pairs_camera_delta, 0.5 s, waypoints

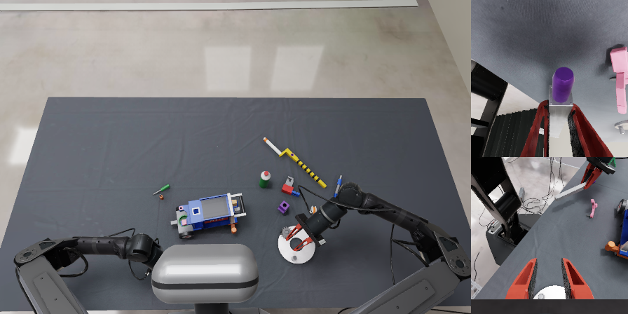R 173 263 971, -61 68 40, -54 -73 42, 32. L -175 403 1067, 42 60 68, 47 -78 40, 16. Camera 1208, 2 -45 -89

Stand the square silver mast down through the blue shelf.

R: position x=+0 y=+0 z=+0 rotation rx=+0.0 ry=+0.0 rz=+0.1 grip=+1 | L: position x=+5 y=-78 z=-59 rotation rx=+22.7 ry=+13.1 rz=+18.1 grip=-16
